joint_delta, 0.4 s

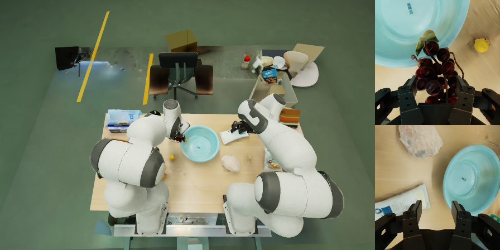R joints -7 -20 -2 -153 25 125 107, 376 -239 223, -3 37 -93, -5 93 37, 45. L joints 16 -3 -34 -151 -5 148 72, 403 115 131, -1 -2 -100, -75 66 0, 54. Camera -111 44 1237, 46 0 -89, -1 -100 0

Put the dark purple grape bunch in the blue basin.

R500500500500500500500499 L453487441509503485380460
